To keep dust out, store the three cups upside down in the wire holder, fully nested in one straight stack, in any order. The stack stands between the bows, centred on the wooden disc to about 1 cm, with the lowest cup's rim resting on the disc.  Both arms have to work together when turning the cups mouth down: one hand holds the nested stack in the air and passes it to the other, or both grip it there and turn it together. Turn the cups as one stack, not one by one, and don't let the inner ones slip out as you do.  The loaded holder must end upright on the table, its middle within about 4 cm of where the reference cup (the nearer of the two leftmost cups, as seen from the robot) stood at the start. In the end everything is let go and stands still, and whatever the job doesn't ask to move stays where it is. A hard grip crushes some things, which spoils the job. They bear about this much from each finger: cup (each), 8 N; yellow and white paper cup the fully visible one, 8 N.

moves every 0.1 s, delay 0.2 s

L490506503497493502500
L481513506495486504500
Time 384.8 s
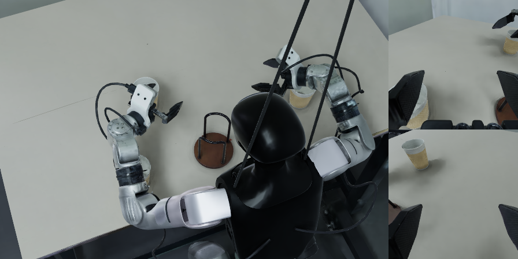C560 R549801467414539535541509591082e604791412 L491790448560521577579500439082e477794371

L464524510489473506500
L452530513486465507500
L455528511487467505500
L463524508489474504500
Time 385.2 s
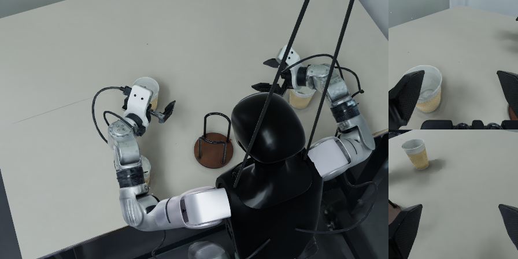C560 R549801467414539535541509591082e604791412 L483796450542530586590500456082e477795370

L478511505494485503500
L489504502497493502500
L496501500
hold
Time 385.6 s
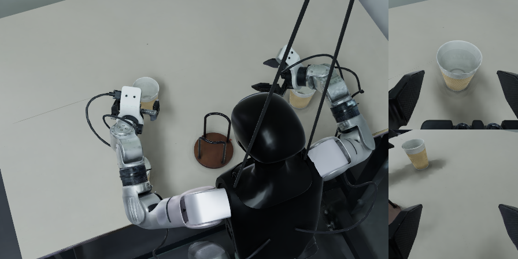C560 R549801467414539535541509591082e604791412 L472803453516542590598500483082e478796372

L499498501
L499498501
hold
hold
hold
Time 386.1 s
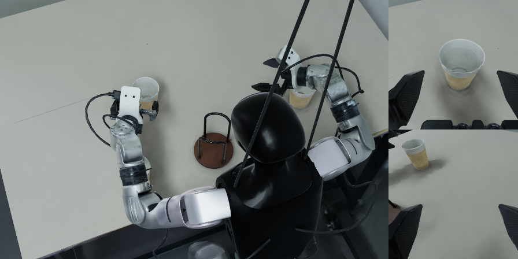C560 R549801467414539535541509591082e604791412 L472804453515542589599500484082e478796372

R511493498500505498500 L501502506
R523486495500510496500 L502505511
R545483489499517492500 L504510521
R560481485498522490500 L505513526
R570493483497525489500 L505515527
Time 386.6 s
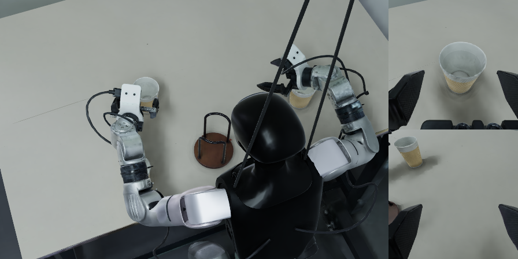C560 R555799467420542542549507587082e607790409 L472804456514542590599500484082e479795375

R571502483497526490500 L503516524
R558511488498522492500 L502513518499500501495
R544513492499517494500 L501509512499500501495
R524508497500509496500 L501505506500500501495
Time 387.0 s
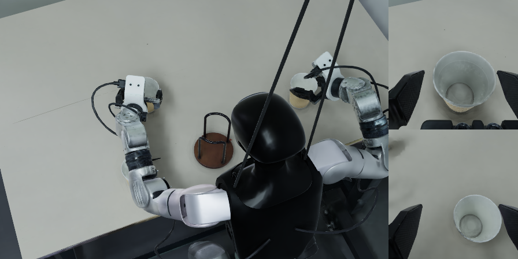C560 R579799460441554560573503569082e614787398 L474808465514542590599500484081e482794381

R512503499500504497500 L502502503500501500495
R504500500 L502500502500501500495
R503501499 L503500501500501500495
R502502499 L502497501500501501495
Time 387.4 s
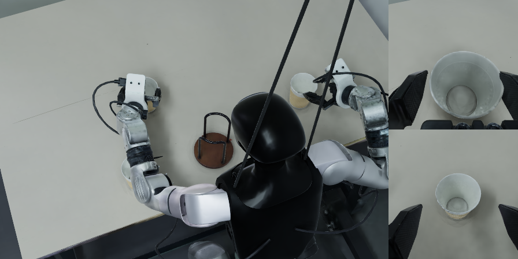C560 R587801459449556565579501561082e616788393 L473810467513543589599500485074e482794384

R502502499 L503494501501501501495
R502502500 L504487494500506500500
R502501500 L505480486501511500500
L508482470500519499508
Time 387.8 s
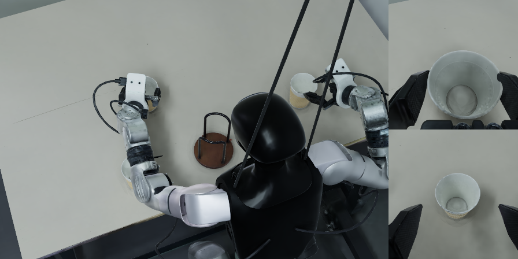C560 R587801459450557565580501561082e616788393 L474809467514543589599501484071e482793383

L514487459500525499500
L513495460500523498500
L514497468502520498500
L509497483502512498500
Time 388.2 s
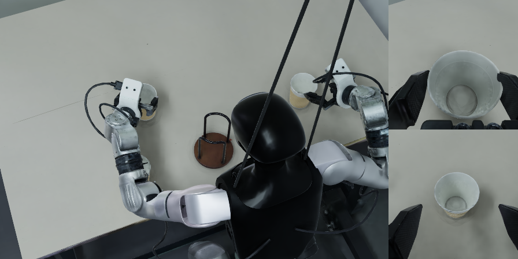C560 R587801459450557565580500560082e616788393 L475805456532545584593501464071e477791377

L504497492502505499500
L501497498
L500497499
L499498499
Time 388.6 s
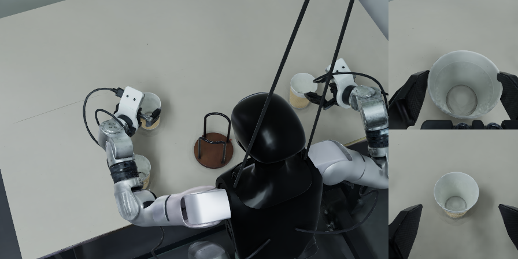C560 R587801459450557565580500560082e616788393 L478805450543543579588501452071e475791372

L499499499
hold
hold
hold
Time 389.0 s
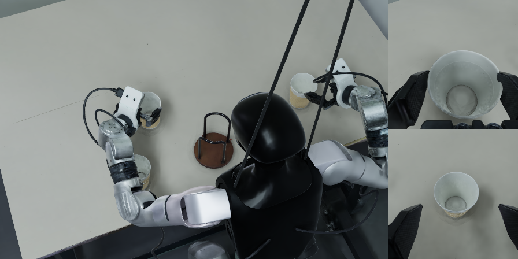C560 R587801459450557565580500560082e616788393 L478804450543542580588501452071e475791372

hold
R496504503 L499504499
R493508507 L499509499
R487515514 L499515500
R484520519 L500519501
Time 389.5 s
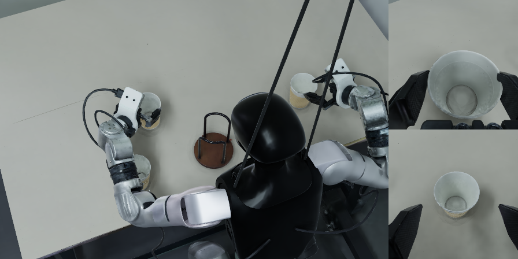C560 R587802459451558565580500560082e615788393 L478805450544542580588501452071e475792372

R483521521 L501517500
R484520519 L501512500
R488515514500500500495 L501507500499500501514
R491511510500500501495 L501505500499500501512
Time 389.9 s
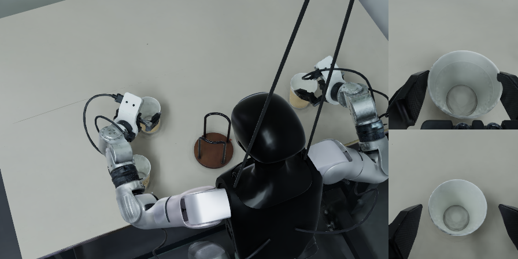C560 R582808466451558565580500560082e612790398 L477809450544541580588500452071e476793371

R494505505501500501495 L497500492499500500507
R495501502501499501495 L493495484
R496499501501499501495 L487483471
R496498501501499501495 L485473463500499500500
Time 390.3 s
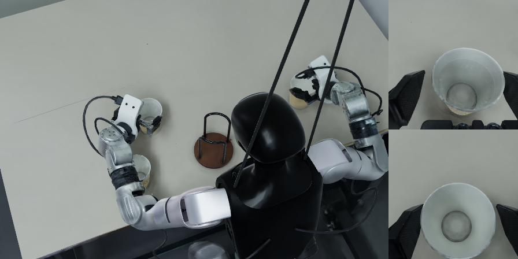C560 R580812469451558565580501560076e610792400 L476810448543542580588500452081e476793369

R497496501501499501495 L489465453498494501500
R497493501501499501495 L495460448497490502500
R491486510501496501500 L500467440496487502500
R485479519501492500500 L500475435495485502500
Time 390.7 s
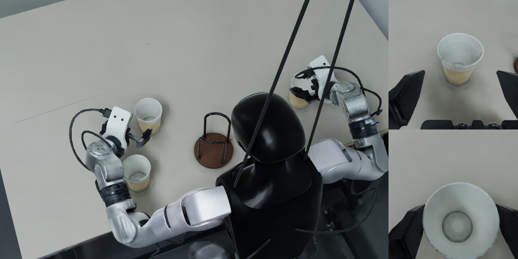C560 R580812469451558565580501560071e610791401 L471803433539546580590500456081e473790356

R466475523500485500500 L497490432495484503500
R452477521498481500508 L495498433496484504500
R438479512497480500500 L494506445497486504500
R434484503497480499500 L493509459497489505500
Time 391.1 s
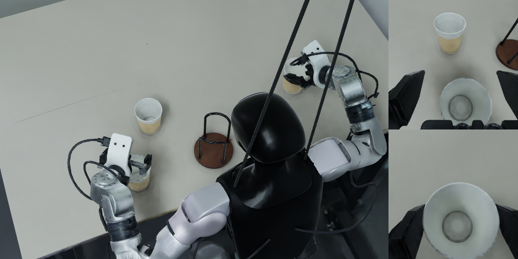C560 R571803476443556561572498569071e608787411 L471798409525553581596498472081e478787337

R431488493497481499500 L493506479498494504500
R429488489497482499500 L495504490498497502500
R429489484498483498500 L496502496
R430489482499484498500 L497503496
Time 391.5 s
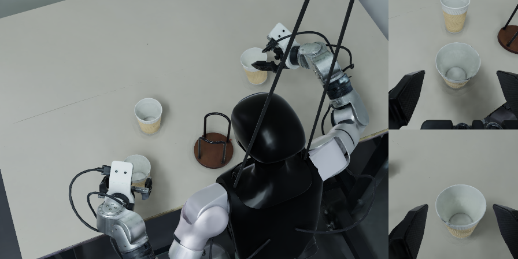C560 R547794478430556544553500585069e597780425 L470800396515555582598500483081e489788326

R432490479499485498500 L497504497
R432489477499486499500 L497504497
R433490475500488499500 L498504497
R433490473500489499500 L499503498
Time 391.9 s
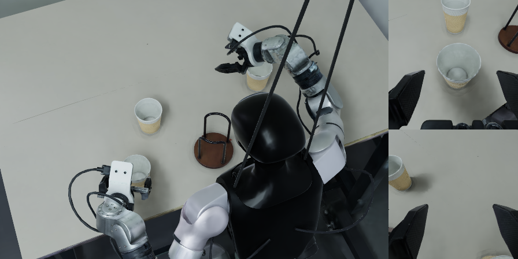C560 R522790472423557528535501594069e582776432 L470800396514555582599501483081e489788326

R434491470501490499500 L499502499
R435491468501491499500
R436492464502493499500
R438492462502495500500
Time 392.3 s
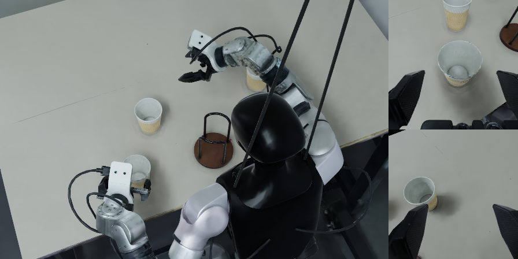C560 R497787461420557516521502598069e564772432 L469800396513556582599500484081e489788326

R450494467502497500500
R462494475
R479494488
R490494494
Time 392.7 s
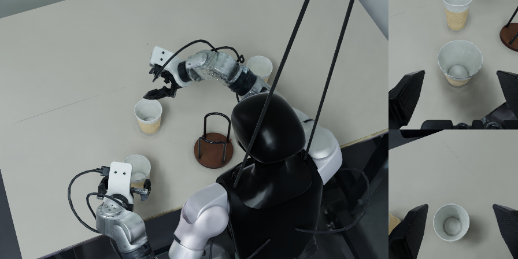C560 R477786449419558511515502599069e549769427 L469801396513556582599500484081e489788326

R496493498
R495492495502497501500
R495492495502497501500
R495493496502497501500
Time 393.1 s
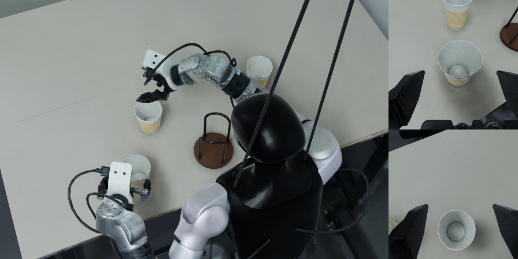C560 R474787448420559512516502599069e546767425 L469801396513556582599500484081e489788326

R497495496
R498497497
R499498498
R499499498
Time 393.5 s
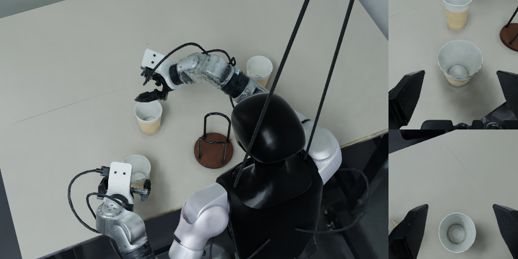C560 R474785447419558511515501599069e545766425 L469801396513556582599500484081e489788326

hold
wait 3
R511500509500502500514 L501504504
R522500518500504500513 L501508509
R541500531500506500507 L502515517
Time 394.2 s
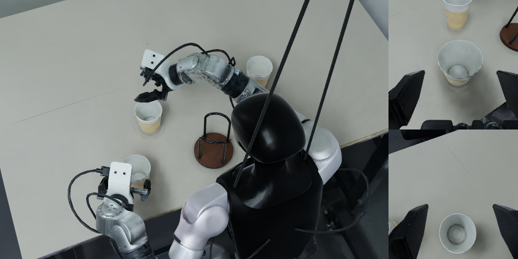C560 R474785447419558511514500599072e546767425 L469801396514556581599500484081e489788326

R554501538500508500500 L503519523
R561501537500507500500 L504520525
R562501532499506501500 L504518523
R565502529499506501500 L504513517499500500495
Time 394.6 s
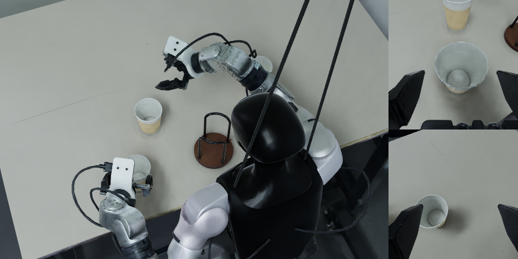C560 R490786460421558520524499597081e557770430 L470806401514556582599500484081e487791329

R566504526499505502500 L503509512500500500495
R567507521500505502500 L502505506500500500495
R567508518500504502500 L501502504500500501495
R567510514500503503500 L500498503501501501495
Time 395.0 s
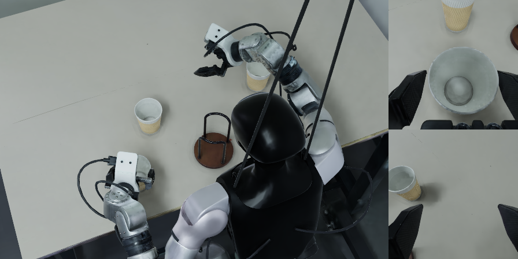C560 R515789471424559527533499595081e575774433 L471811407514557581599499484077e486793333

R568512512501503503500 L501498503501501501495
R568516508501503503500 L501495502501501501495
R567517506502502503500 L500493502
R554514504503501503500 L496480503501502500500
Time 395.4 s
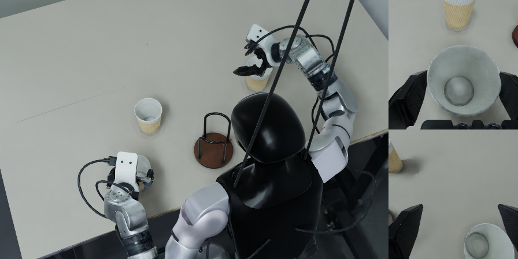C560 R540796475426560529538501593081e594777428 L471811407513557581599499484071e486793333

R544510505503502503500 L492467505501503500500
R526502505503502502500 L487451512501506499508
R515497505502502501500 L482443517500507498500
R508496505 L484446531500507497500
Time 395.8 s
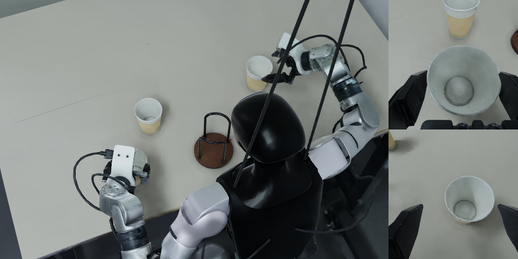C560 R557803475424558529537502593081e604779420 L469804409514557581598502481071e481790336

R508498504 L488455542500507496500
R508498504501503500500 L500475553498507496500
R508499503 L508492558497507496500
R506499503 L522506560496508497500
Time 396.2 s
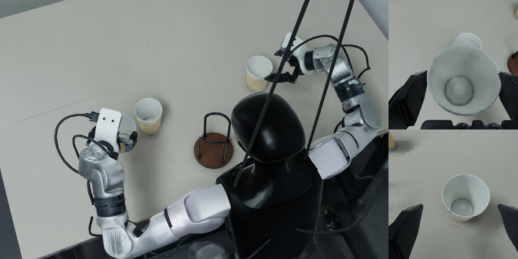C560 R558802475424557530537501593081e605779420 L464783422522555581596504471071e469777351

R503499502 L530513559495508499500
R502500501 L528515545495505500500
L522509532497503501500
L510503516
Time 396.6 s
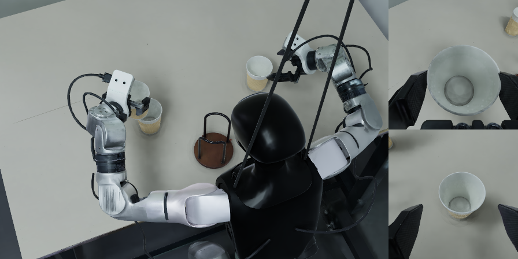C560 R560802476424557531539501592081e605779419 L473782444533555577592500460071e466773370

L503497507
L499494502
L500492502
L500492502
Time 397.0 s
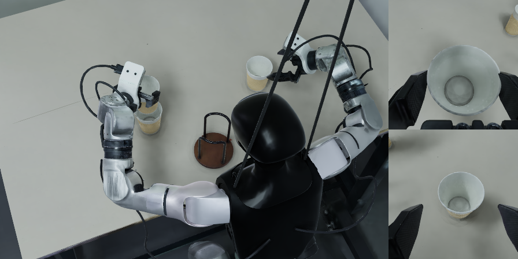C560 R560802476424557532539501592081e606779419 L477786449534558574591499459071e468773376

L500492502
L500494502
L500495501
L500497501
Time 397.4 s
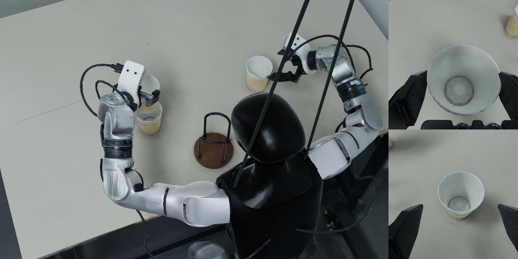C560 R560802476424557532539501592081e606779419 L477785449534558574591499459071e468773377

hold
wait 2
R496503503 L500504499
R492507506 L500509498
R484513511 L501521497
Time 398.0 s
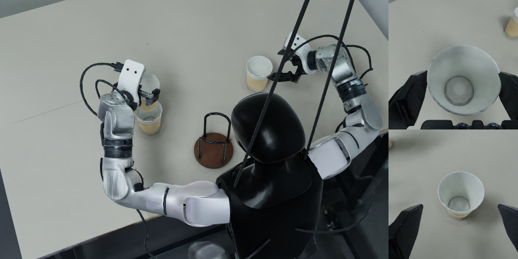C560 R560802476424557532539501592081e605779420 L477784449534557575591500459071e468773377

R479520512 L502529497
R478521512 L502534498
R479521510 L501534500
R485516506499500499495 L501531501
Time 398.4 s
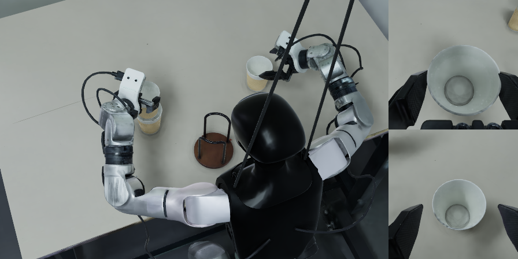C560 R554806480424556532539501592081e601781422 L477793448534558574591499459071e469778374

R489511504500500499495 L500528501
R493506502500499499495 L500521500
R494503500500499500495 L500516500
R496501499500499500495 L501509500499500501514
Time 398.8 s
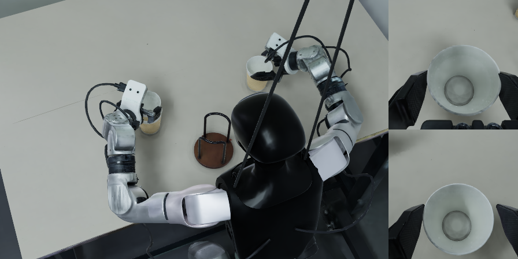C560 R550811482425557533540501592076e596783424 L477803448534557575591499459071e470784372

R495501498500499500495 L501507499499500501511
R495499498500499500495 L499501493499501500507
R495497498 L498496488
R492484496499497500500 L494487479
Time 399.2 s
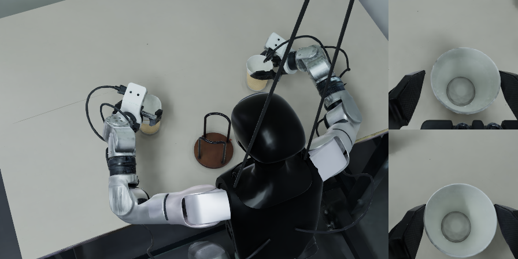C560 R550811483425557533540500592071e596783425 L476806448533557575592501460081e471784371

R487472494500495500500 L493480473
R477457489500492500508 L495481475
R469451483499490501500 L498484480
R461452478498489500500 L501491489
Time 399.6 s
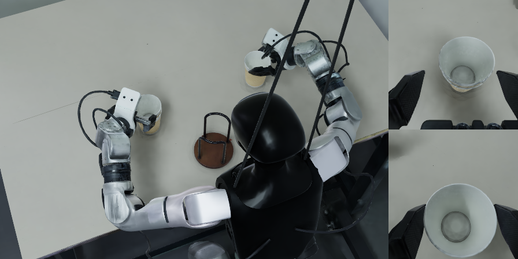C560 R547804482424558531537499593071e595780426 L473801442531558575592502460081e469782366

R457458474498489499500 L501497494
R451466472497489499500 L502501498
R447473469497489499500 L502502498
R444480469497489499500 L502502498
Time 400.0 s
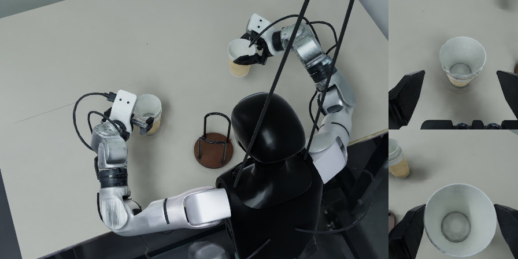C560 R533786476421556522526498597071e589772431 L472798438532557576591502459081e468780362

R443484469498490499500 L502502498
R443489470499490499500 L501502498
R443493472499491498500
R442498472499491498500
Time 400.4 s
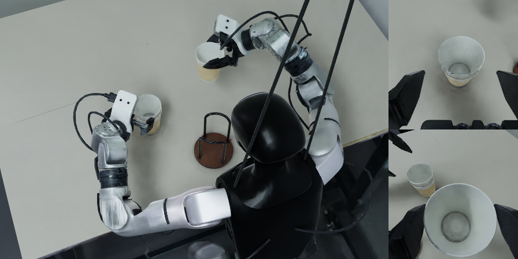C560 R512777465418556509511500599071e575766435 L472798438533557575591501459081e468780362

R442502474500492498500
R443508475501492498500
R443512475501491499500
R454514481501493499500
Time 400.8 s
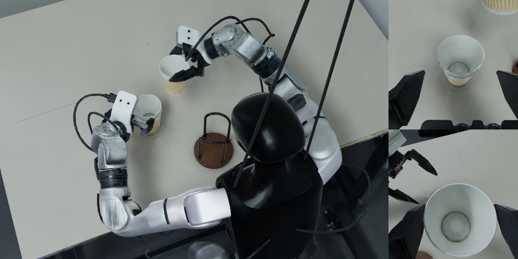C560 R490776454417556497497502600071e559762432 L472798438533557575591500459081e468780362

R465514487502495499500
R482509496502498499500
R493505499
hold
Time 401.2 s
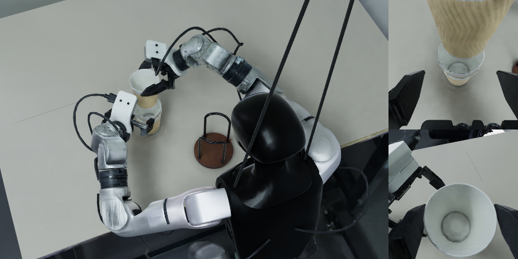C560 R474780446418556490489502599071e546759426 L472798438533557575591500459081e468780362

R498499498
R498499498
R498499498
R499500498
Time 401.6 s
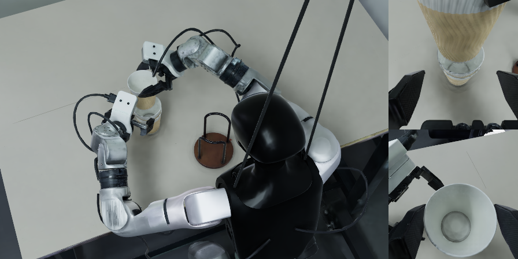C560 R474780447418556490489502599071e544758424 L472798438533557575591500459081e468780362

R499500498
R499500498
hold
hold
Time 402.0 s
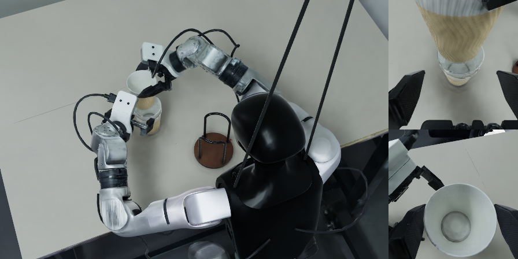C560 R473780447418557490489501599071e544758424 L472798438533557575591500459081e468780362

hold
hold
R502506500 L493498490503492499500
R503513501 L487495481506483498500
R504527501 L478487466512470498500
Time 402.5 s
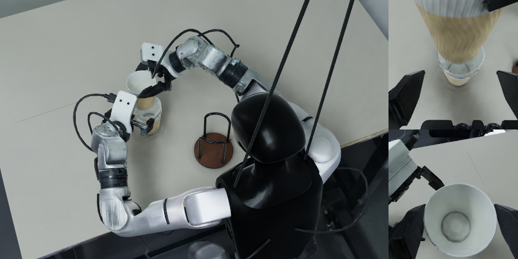C560 R473781446418557490488500599071e544759424 L472799437533557575592500460081e468781360

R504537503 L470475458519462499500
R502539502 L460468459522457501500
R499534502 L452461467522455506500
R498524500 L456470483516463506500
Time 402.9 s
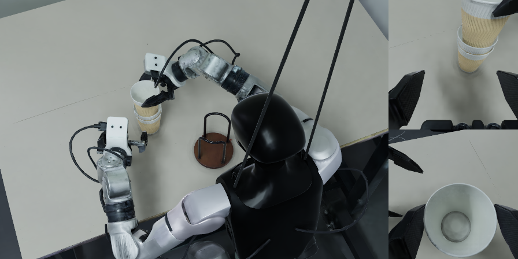C560 R475792446419558489489502599071e546766426 L464797425505546589600498496081e474789348

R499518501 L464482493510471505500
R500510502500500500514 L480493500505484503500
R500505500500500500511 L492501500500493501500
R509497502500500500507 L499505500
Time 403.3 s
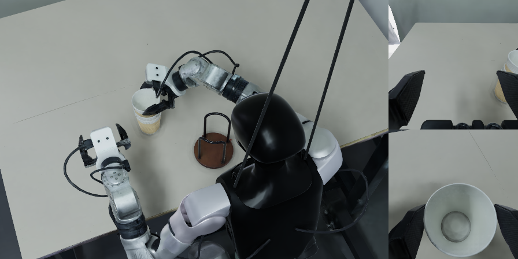C560 R474800446419557490488500599073e547771425 L449786419464526590593500538081e481797347

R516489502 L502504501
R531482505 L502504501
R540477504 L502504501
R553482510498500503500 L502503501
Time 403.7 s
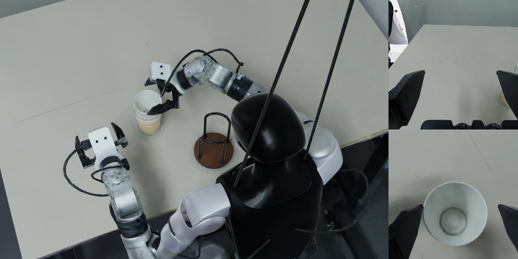C560 R479799448419558492489499599081e552773427 L448786419460525588591500542081e481798348

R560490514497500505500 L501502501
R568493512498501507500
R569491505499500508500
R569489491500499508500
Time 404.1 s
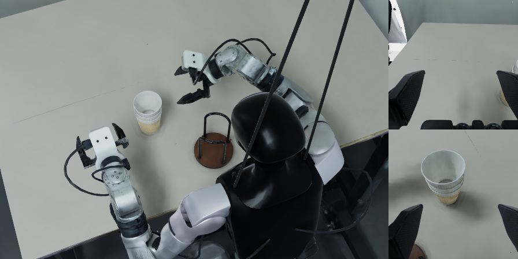C560 R500796454418557493492500600081e569777431 L448787419460526588591501541081e481798348

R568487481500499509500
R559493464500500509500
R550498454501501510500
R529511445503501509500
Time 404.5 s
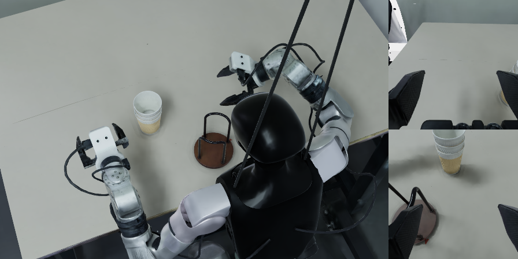C560 R526797451415553493494502600081e593783425 L448787419460526588591501541081e481798348

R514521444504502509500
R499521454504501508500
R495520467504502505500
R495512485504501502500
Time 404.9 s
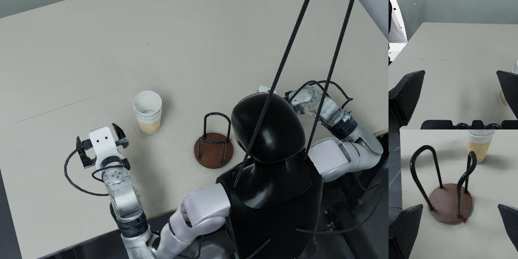C560 R536805431411545493495504600081e607791406 L448787419460526588591501541081e481798348

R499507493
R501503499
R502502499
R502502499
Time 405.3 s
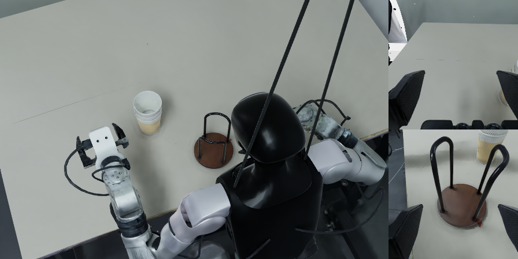C560 R534808425409542495495500600081e609794399 L448787419460526588591501541081e481798348

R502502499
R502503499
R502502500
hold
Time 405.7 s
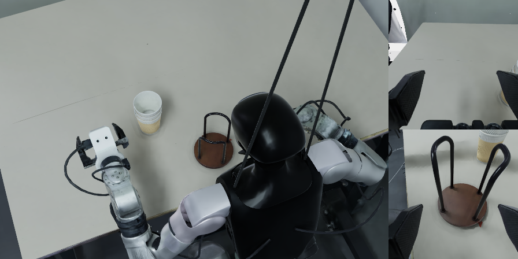C560 R535808425409542496495500600081e609794398 L448787419460526588591501541081e481798348

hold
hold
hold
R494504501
